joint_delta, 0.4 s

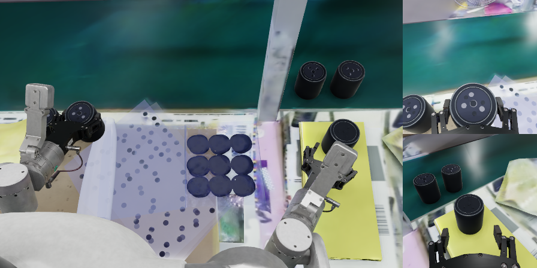R joints -49 18 11 -128 33 7 -34, 314 -432 127, 79 -49 -36, -53 -85 0, 70. L joints 7 34 37 -129 -44 31 48, 407 118 149, 86 -12 -49, -13 -99 1, 70. Camera -4 -201 853, 46 6 -89, 2 -100 -5

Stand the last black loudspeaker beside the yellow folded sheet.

R500500500500500500500501 L690617403469498338506481
